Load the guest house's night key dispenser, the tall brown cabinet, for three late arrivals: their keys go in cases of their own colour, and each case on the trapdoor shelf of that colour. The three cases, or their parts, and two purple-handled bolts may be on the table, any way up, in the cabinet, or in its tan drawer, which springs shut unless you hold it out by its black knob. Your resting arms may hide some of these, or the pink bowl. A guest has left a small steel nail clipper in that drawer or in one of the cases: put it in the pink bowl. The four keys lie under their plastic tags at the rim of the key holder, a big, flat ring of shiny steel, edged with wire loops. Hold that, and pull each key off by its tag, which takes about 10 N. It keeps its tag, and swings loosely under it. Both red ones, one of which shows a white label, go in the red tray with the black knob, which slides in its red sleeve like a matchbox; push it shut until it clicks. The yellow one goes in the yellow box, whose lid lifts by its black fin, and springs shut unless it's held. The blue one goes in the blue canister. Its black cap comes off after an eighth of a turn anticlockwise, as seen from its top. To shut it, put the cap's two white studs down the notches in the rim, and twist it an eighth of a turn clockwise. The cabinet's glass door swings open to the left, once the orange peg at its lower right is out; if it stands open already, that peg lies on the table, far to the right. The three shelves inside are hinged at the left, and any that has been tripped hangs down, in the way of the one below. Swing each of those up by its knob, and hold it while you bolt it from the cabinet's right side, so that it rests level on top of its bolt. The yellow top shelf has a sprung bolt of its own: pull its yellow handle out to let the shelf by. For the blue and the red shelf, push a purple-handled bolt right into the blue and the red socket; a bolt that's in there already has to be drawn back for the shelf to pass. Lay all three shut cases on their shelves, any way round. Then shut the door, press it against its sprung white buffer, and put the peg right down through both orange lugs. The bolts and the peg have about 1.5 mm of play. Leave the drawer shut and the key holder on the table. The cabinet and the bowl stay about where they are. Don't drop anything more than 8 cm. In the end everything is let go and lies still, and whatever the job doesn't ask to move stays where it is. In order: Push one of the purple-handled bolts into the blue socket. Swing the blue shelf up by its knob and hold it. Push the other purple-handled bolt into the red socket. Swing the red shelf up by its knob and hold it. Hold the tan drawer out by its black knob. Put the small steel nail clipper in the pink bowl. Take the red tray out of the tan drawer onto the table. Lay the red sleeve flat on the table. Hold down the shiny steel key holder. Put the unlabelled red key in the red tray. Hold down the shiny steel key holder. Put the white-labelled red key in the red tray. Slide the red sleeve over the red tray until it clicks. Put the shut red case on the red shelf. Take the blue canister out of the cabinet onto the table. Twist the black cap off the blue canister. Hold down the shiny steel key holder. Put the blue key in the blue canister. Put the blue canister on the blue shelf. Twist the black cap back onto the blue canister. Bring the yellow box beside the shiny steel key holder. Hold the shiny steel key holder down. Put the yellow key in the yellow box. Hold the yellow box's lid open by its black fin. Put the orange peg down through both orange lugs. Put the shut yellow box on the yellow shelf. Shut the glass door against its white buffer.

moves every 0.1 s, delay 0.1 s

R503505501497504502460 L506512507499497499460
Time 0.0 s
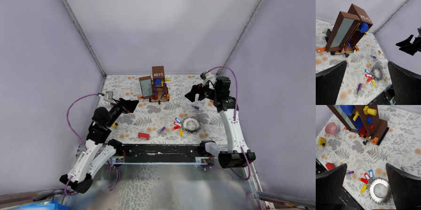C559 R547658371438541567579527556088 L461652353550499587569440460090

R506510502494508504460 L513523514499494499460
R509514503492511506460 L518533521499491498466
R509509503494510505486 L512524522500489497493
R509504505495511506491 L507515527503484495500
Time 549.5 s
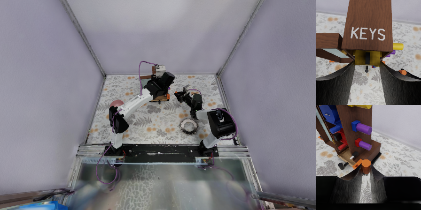C559 R530697400436501577577500564016 L498669401489541590599499512052

L502511504496503501490
L502511502496503502490
L502511501496502502490
L502510501496502502490
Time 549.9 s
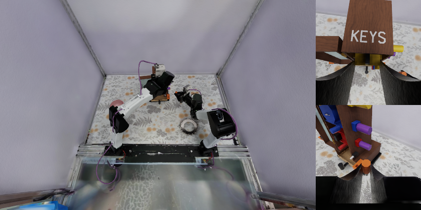C559 R530697400436501577577500564016 L498669403489541591599499512052

L502511501496503502490
L502511501496502502490
L502510501496502502490
L502510501496502502490
L502510501496502502490
L501510500496502502490
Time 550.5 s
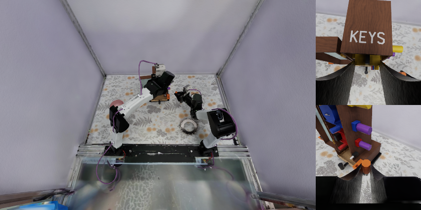C559 R530697400436501577577500564016 L498669403490541591599499512052

L501510500496502502490
L500510499496502502490
L500510499496502502490
L500510499496502502490
L500510499496502502490
L500511499496502502490
L500510499496502502490
L500510499496502502490
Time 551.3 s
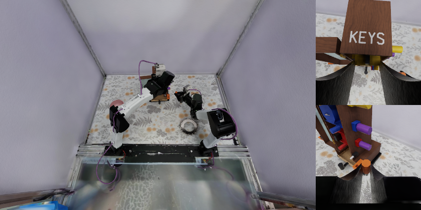C559 R530697400436501577577500564016 L499669403490541591599499512052

L500510499496502502490
L500510499496502502490
L500510498497502503490
L500510498497502503490
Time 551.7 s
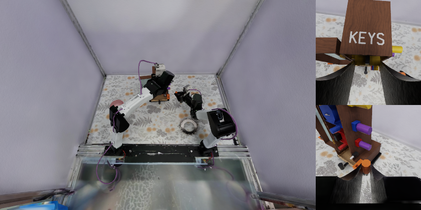C559 R530697400436501577577500564016 L499669403490541590599498511052

L500510498497502503490
L500510498497502503490
L500510498497501502514
L500510498497501502508
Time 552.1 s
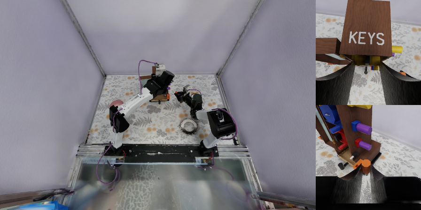C559 R530697400436501577577500564016 L499669403491541591599498511052

L500510498497501502508
L500509498497501502500
L499508498497501502500
L499507498497501502500
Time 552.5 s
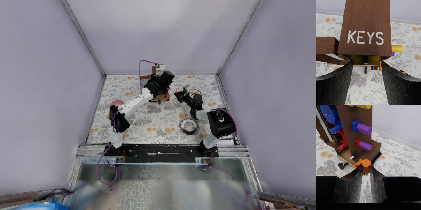C559 R530697400436501577577500564016 L499670403491542590599499511060

L498506498498501502500
L498505498
L498505498
L498506490497501502500
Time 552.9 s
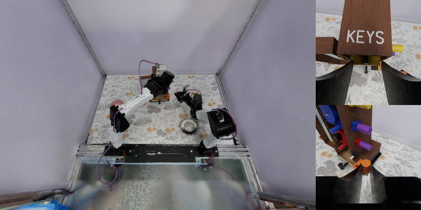C559 R530697400436501577577500564016 L499670403491543590599499510060

L498508483497501503500
L498506479497501503500
L499504475497501502500
L499496479
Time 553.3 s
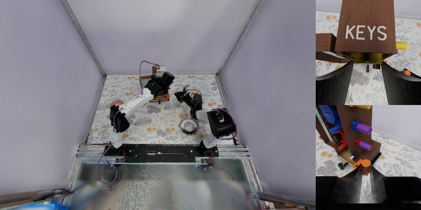C559 R530697400436501577577500564016 L499673402490545589599503510060

L498491483
L494489487501499499460
L493488488502498498460
L493488489502498498460
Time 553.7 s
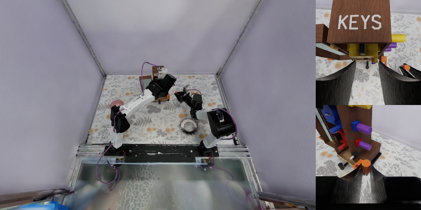C559 R530697400436501577577500564016 L502674400493546588600502507036

L484490489501497502477
L482490490501496504482
L479492489500496505490
L479492489500496505490
